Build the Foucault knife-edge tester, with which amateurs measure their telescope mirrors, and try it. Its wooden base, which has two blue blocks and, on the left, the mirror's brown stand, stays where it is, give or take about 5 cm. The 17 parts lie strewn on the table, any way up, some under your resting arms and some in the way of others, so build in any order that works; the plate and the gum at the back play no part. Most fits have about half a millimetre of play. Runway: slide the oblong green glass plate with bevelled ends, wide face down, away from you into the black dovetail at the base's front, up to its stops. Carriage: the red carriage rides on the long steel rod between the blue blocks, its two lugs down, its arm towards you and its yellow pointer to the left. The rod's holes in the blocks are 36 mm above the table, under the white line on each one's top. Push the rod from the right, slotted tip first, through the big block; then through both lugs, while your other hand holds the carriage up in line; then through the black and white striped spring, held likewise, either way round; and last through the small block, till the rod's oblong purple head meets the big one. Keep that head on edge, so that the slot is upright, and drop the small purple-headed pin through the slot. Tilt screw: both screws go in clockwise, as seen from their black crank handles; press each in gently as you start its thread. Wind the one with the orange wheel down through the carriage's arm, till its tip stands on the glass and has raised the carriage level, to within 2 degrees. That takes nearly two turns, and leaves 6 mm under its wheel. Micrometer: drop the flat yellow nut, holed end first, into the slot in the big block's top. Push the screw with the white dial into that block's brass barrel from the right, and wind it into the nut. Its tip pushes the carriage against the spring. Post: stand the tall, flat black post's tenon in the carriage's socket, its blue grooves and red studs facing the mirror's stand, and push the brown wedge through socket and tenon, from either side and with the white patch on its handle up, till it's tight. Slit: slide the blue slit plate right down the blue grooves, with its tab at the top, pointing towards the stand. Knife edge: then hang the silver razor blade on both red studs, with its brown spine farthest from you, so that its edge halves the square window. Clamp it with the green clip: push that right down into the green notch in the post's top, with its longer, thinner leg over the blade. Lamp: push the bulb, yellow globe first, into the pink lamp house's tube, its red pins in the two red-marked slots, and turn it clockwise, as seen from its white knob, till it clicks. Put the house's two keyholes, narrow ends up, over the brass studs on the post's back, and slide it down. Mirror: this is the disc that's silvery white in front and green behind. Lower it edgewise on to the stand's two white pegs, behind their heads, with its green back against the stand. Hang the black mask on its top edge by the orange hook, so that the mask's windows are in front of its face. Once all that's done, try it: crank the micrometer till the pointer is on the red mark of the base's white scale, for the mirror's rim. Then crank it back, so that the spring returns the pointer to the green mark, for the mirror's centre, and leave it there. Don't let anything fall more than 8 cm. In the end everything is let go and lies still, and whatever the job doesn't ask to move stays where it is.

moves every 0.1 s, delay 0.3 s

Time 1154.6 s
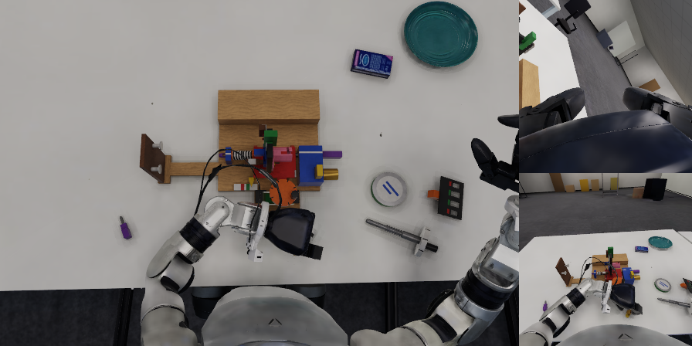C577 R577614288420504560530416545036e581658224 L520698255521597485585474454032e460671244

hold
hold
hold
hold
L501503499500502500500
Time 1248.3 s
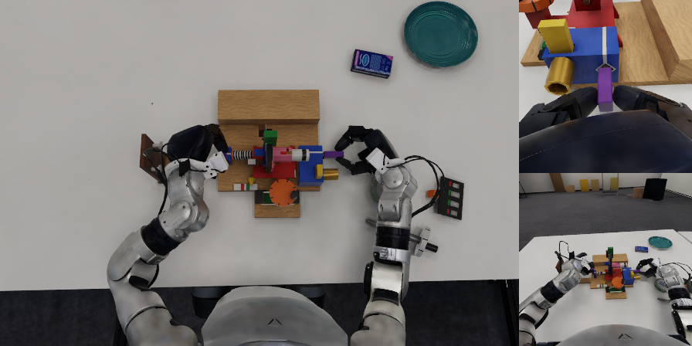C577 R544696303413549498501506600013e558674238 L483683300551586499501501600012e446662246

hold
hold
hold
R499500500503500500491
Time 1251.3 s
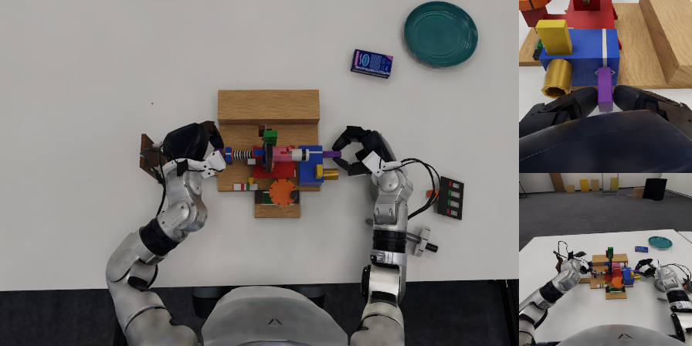C577 R543696303414550502502500600013e558675236 L481682301549587504499496600012e446662245

L509508500494503497493
L508507501495503497493
L508506499495503497493
L507503497496503498493
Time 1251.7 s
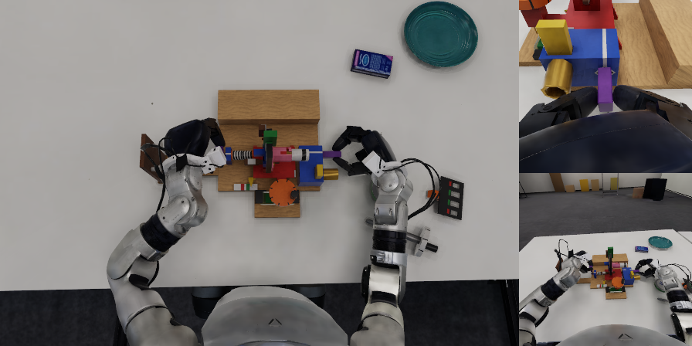C577 R543696303414550502502500600013e558675236 L481683303549587502500498600012e446661246

L507502496496502498493
L507503495496502498493
L507503495496502497493
L506503496497502498493
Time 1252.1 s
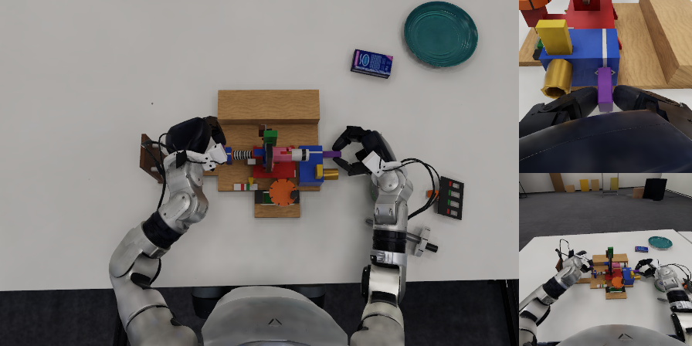C577 R543696303414550502502500600013e558675236 L482683304549587500501499600012e447661247

L505502497498502498493
L504502497
L504501498
L502500499
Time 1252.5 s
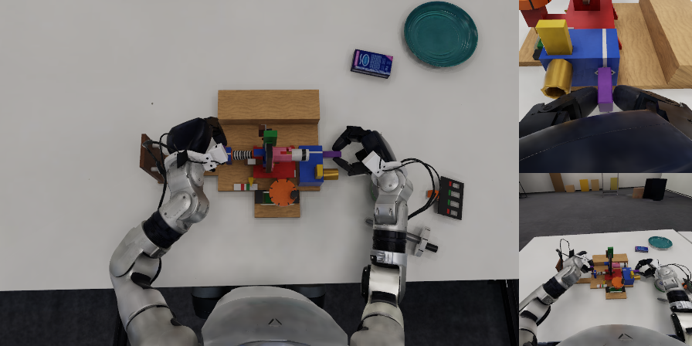C577 R543696303414550502502500600013e558675236 L482684303550587499501501600012e447661247

hold
hold
hold
L498501501501499501493
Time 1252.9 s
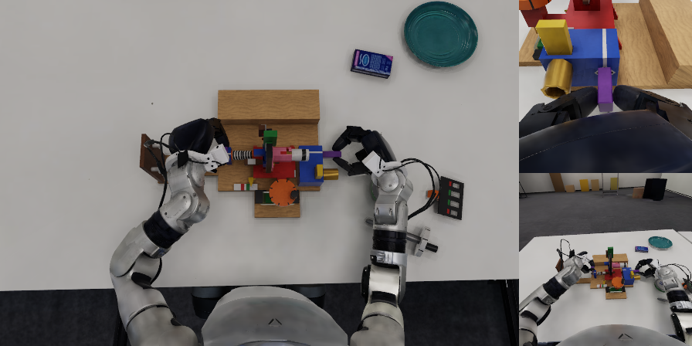C577 R543696303414550502502500600013e558675236 L483684303551586497503502600012e448661247

L497501502
L497501502
L497500502
L497500502
L497500502
L497500502
L497500502
L497500502
L497500501
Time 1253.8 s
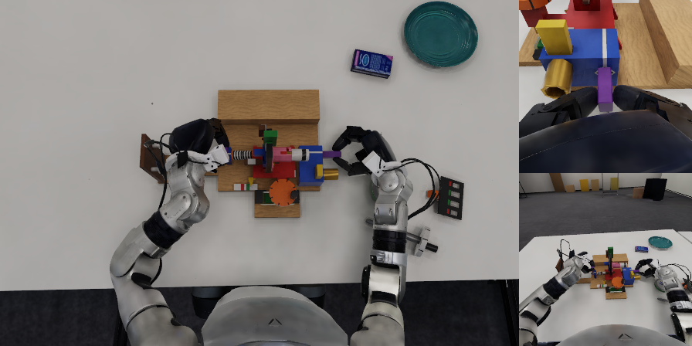C577 R543696303414550502502500600013e558675236 L483684303551586497503502600012e448661247

L498500501
hold
hold
L498499501501498501493
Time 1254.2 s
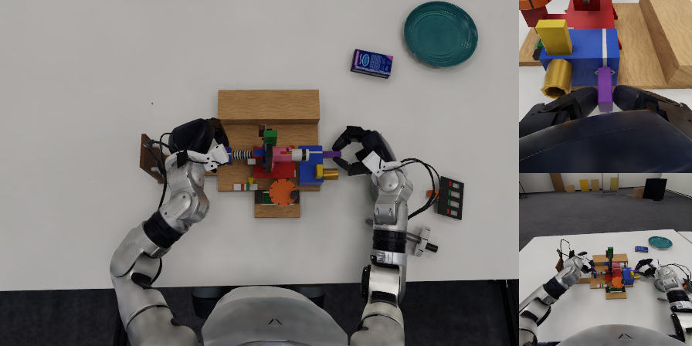C577 R543696303414550502502500600013e558675236 L483684303551586497503502600012e448661247

L497499501502498501493
L498499501
hold
hold
hold
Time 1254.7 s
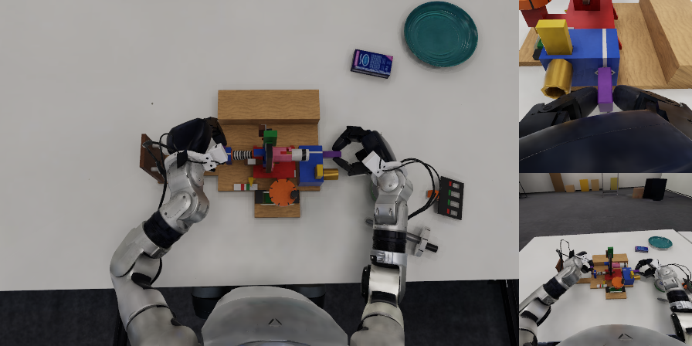C577 R543696303414550502502500600013e558675236 L482684303550587499500501600012e448661247

L501500500
L501502499
L501503499
L502503499
L502503500
L502504500499501500493
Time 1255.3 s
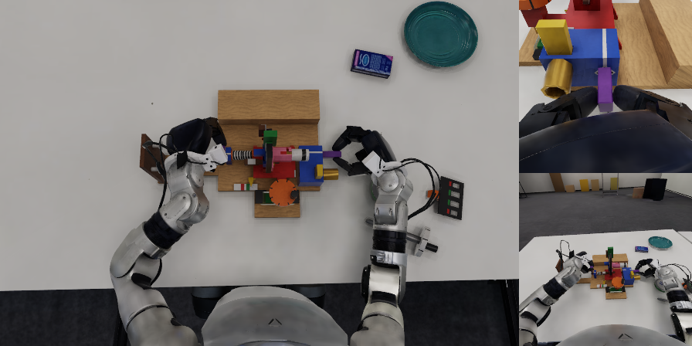C577 R543696303414550502502500600013e558675236 L482685303549587500500500600012e447661247

L500500500500500500493
L500500500
hold
hold
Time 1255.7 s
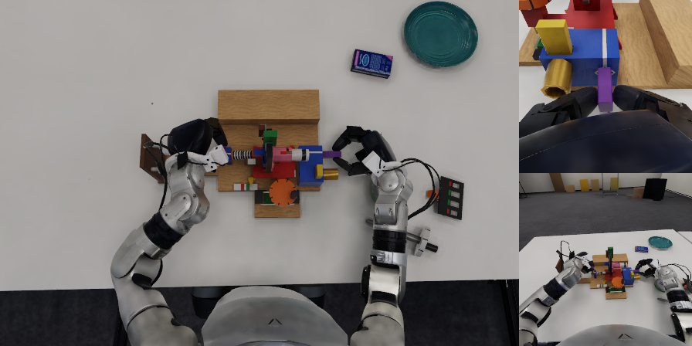C577 R543696303414550502502500600013e558675236 L482685303550587500501499600012e448662247

L500499500
L500497500
L501497500
L501497500
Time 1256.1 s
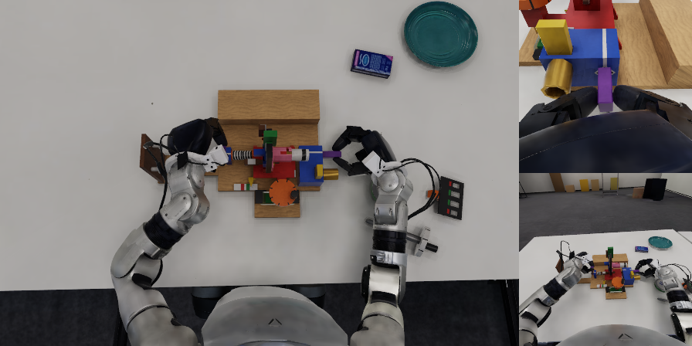C577 R543696303414550502502500600013e558675236 L482685303550587500501499600012e448662247

hold
hold
hold
L500499501500502502493
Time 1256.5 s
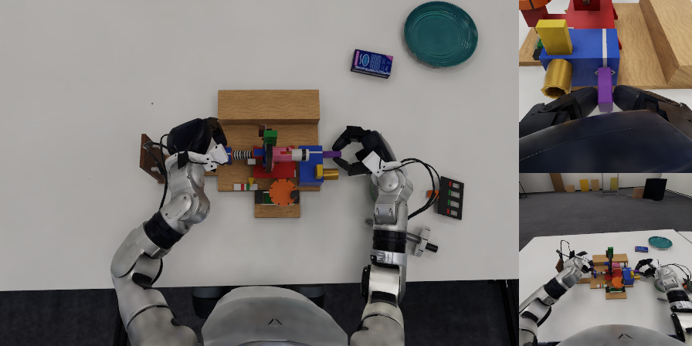C577 R543696303414550502502500600013e558675236 L482684303550587500500500600012e448661247

L499499502500502505493
L498500501500501504493
L498501500
L498501500
L498501500
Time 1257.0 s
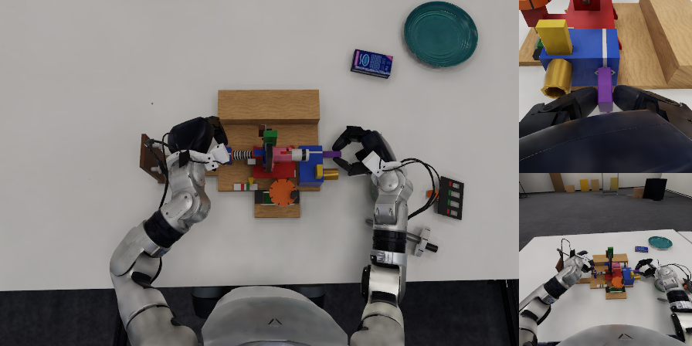C577 R543696303414550502502500600013e558675236 L482684304547588500502499600012e448660248

hold
L499501501
L499502501499499500493
L499502500
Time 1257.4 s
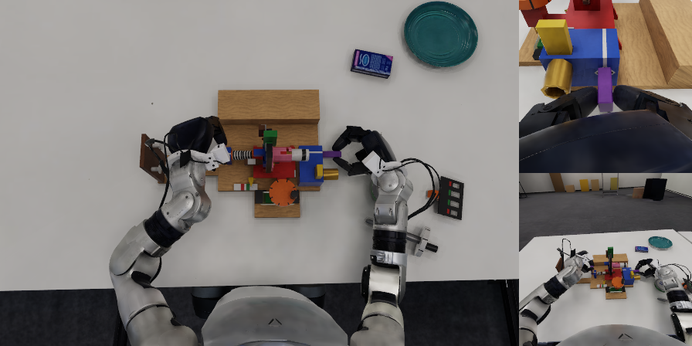C577 R543696303414550502502500600013e558675236 L482684304546589500502500600012e448660248

hold
hold
hold
L502501500
L502503500
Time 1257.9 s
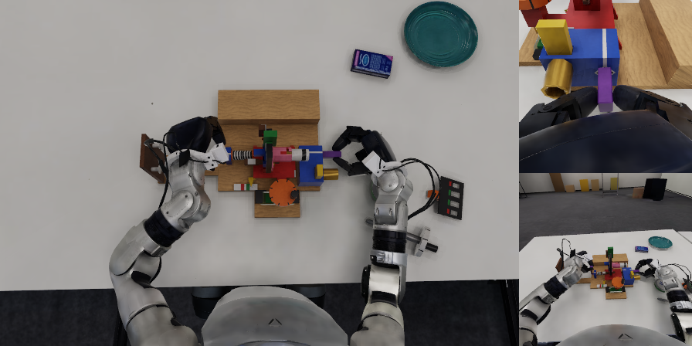C577 R543696303414550502502500600013e558675236 L481684304546589499501500600012e448660248

L501504500
L500505500
L500506500
L500506500
L499506499
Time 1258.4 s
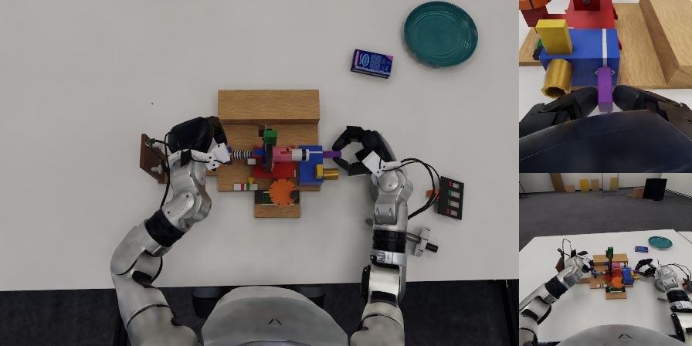C577 R543696303414550502502500600013e558675236 L482685304546589499501500600012e448660248

L498506498
L498506498
L498506498
L498506498
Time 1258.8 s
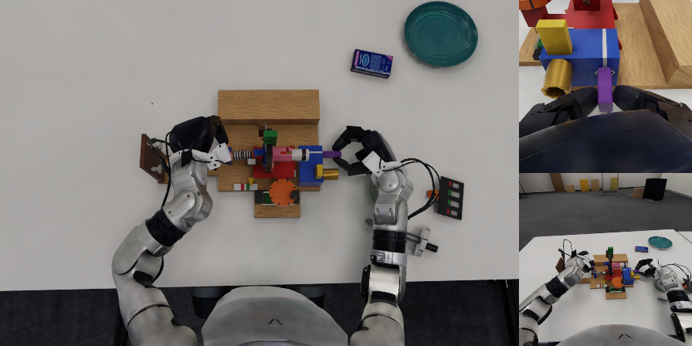C577 R543696303414550502502500600013e558675236 L483685304546589500502499600012e448661248

L500500500500500500493
hold
hold
hold
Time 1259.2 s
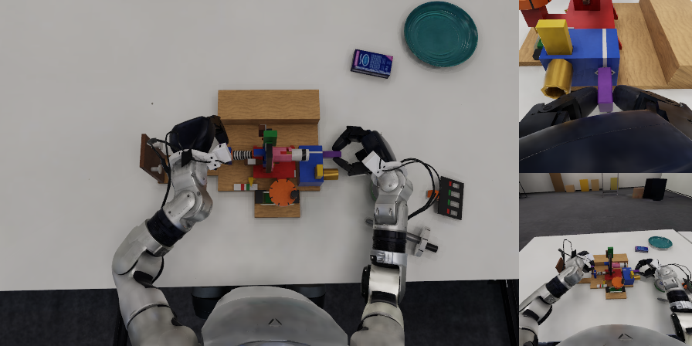C577 R543696303414550502502500600013e558675236 L483685305546589501502498600012e448661248

L500499500
L500498500
L500498500
L500498500
hold
L500498500
L500498500
hold
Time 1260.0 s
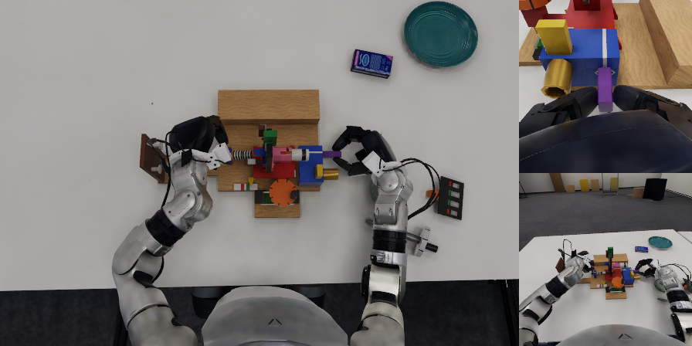C577 R543696303414550502502500600013e558675236 L483685304546589500501499600012e448661248

hold
hold
L499498499498500500493
L498498497495500499493
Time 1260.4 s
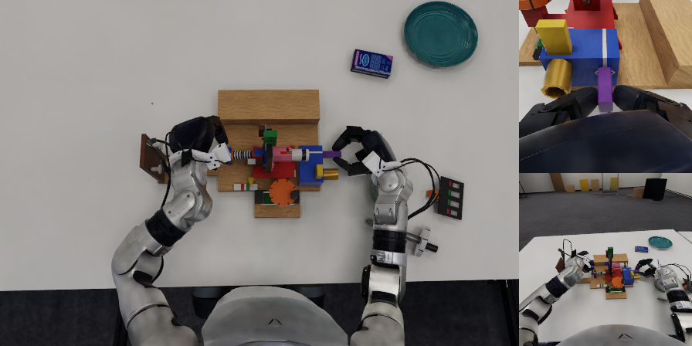C577 R543696303414550502502500600013e558675236 L483685304546589500501499600012e448660248

L498499497496499499493
L500501497497500499493
L500502498
L501502499
L501501499
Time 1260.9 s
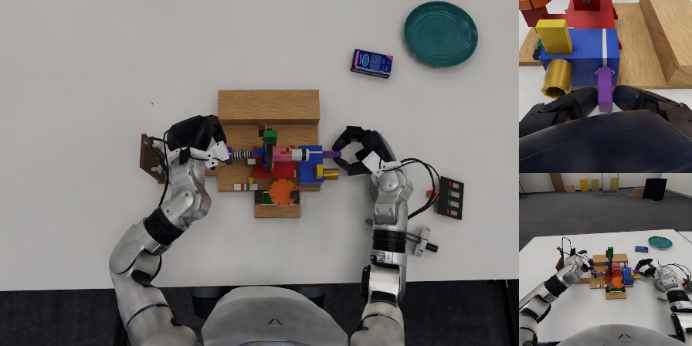C577 R543696303414550502502500600013e558675236 L482684304546589498501502600012e448659249

hold
L501501499
L501502499499500499493
L501502499
hold
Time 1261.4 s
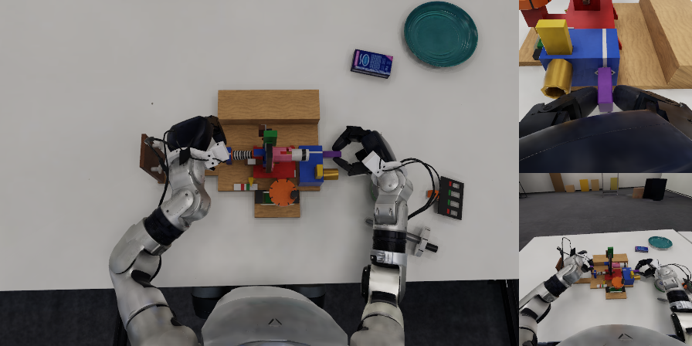C577 R543696303414550502502500600013e558675236 L482684304546589497501503600012e448659249

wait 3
L499501500
L499502500
L499503500
L499503500
L500503500
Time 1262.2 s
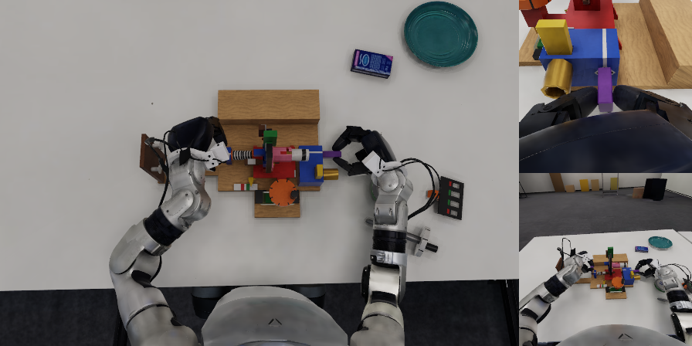C577 R543696303414550502502500600013e558675236 L482684303547588496502504600012e448660248

L500503501
L499503501
L499503501
L499502501
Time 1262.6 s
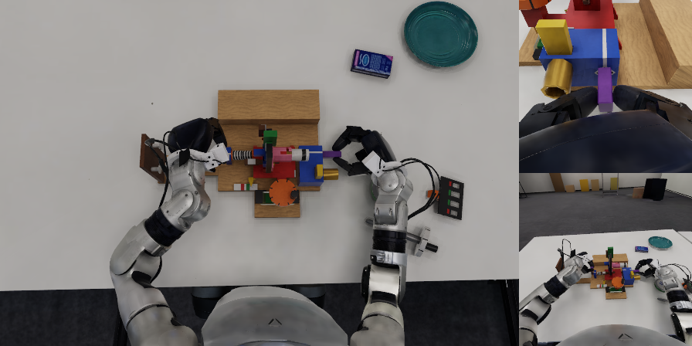C577 R543696303414550502502500600013e558675236 L482685303547588496501504600012e448660248

hold
L500500500500500500493
hold
hold
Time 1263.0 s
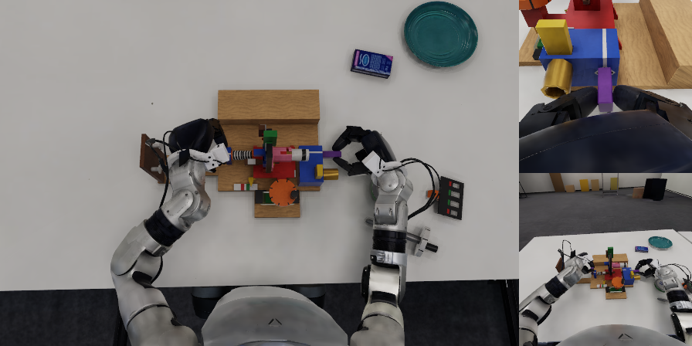C577 R543696303414550502502500600013e558675236 L482686303547588495502504600012e448661248

hold
L500497500
L500495500
L500493500
L500491501
L500493500
L501496500
L501497500
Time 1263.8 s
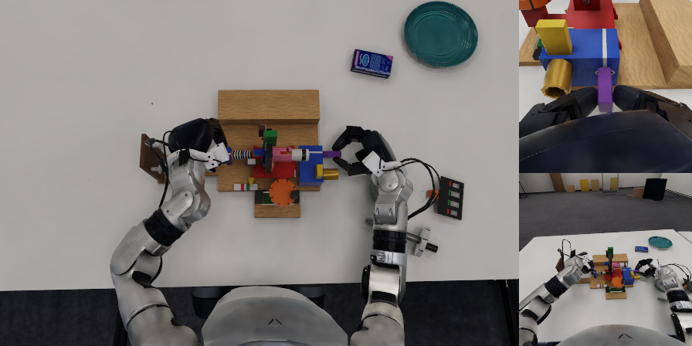C577 R543696303414550502502500600013e558675236 L482686303548588495501505600012e448660248

L500497501
L501497501
L501497501
hold
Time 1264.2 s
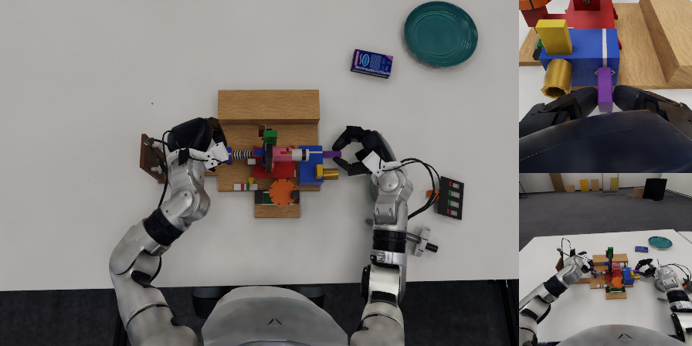C577 R543696303414550502502500600013e558675236 L482685303548588495501505600012e448660248

hold
hold
hold
L499498500
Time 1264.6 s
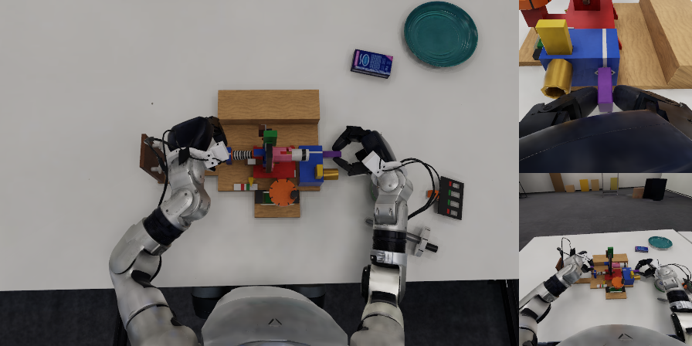C577 R543696303414550502502500600013e558675236 L482684303548588495502504600012e448659248

L499496500500500499493
L500495500500500496493
L500496501500500494493
L500496501500500492493
L499498501499500492493
L498499501499499492493
L498499501499499493493
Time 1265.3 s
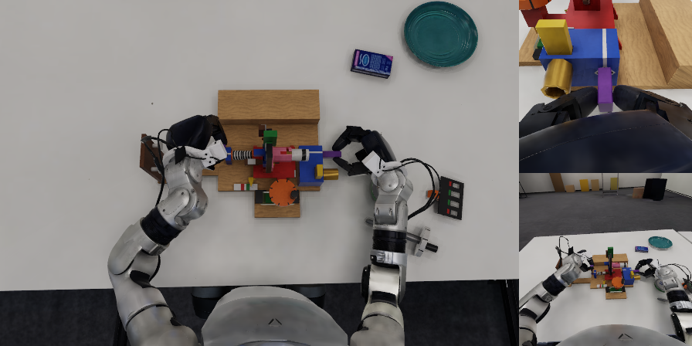C577 R543696303414550502502500600013e558675236 L482682303551586495503504600012e447659248

L498500501499499495493
hold
L499502500
L499503499
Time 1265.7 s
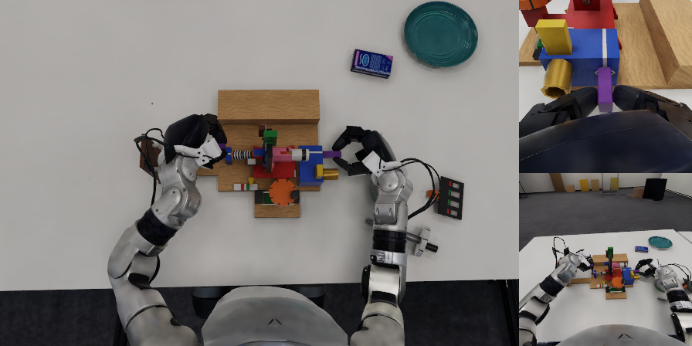C577 R543696303414550502502500600013e558675236 L482681304558581495503505600012e447660247

L499503499
hold
hold
hold
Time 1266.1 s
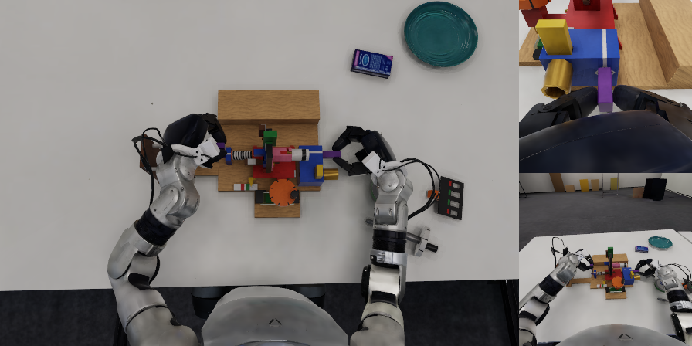C577 R543696303414550502502500600013e558675236 L482681304559580494503505600012e447660247

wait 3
L500501500501500500493
L500501500503500500493
L500501501504500499493
L501500501504501499493
L501500501504501500493
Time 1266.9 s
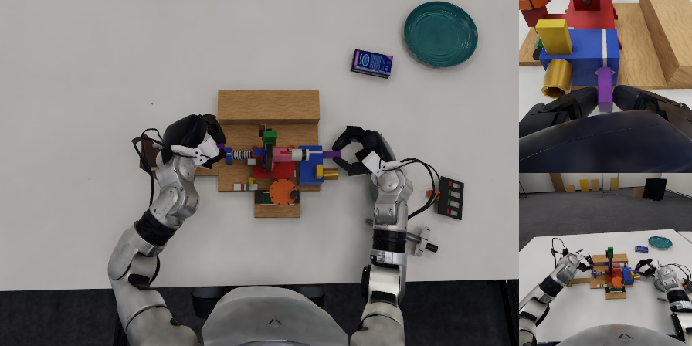C577 R543696303414550502502500600013e558675236 L482682304560580495502505600012e446661247

L501501501503501500493
L501501500
L500502501
L500501501
